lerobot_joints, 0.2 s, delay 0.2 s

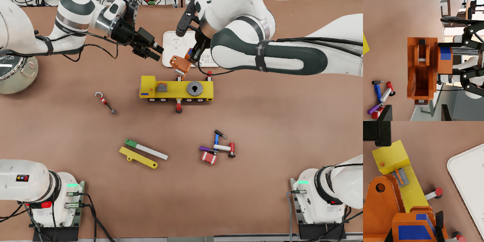R joints 27 6 21 -112 4 136 -21, 435 -29 309, 14 30 -94, 91 -41 1, 43. L joints -3 16 -20 -114 -67 104 36, 441 95 308, -39 -85 -34, -14 -31 94, 56. Camera -86 10 1033, 35 1 -94, -1 -100 -1
{"right_j1.pos": 26.5, "right_j2.pos": 6.3, "right_j3.pos": 21.0, "right_j4.pos": -112.2, "right_j5.pos": 4.2, "right_j6.pos": 136.3, "right_j7.pos": -21.3, "right_grip.pos": 48, "left_j1.pos": -2.7, "left_j2.pos": 16.1, "left_j3.pos": -20.4, "left_j4.pos": -113.6, "left_j5.pos": -67.4, "left_j6.pos": 103.8, "left_j7.pos": 36.1, "left_grip.pos": 63}

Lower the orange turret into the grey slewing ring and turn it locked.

{"right_j1.pos": 26.5, "right_j2.pos": 6.3, "right_j3.pos": 21.0, "right_j4.pos": -112.2, "right_j5.pos": 4.2, "right_j6.pos": 136.3, "right_j7.pos": -21.1, "right_grip.pos": 4, "left_j1.pos": -3.5, "left_j2.pos": 16.5, "left_j3.pos": -20.8, "left_j4.pos": -113.6, "left_j5.pos": -68.0, "left_j6.pos": 105.0, "left_j7.pos": 36.3, "left_grip.pos": 63}
